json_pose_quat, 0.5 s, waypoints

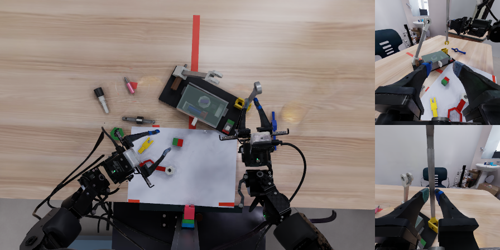R 359 -128 186, 99 14 10, 14 -99 -1, 12. L 255 83 136, 57 -81 -9, -82 -57 -2, 45. Camera 222 20 1209, 7 0 -100, 4 -100 0
{"right": {"position": [0.359, -0.128, 0.186], "rotation": [0.054, -0.670, -0.043, -0.739], "gripper": 0.012}, "left": {"position": [0.255, 0.083, 0.136], "rotation": [0.305, 0.650, -0.346, 0.603], "gripper": 0.045}}

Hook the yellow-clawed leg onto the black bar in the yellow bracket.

{"right": {"position": [0.340, -0.115, 0.191], "rotation": [0.129, -0.652, -0.108, -0.740], "gripper": 0.000}, "left": {"position": [0.269, 0.039, 0.189], "rotation": [0.317, 0.659, -0.394, 0.557]}}
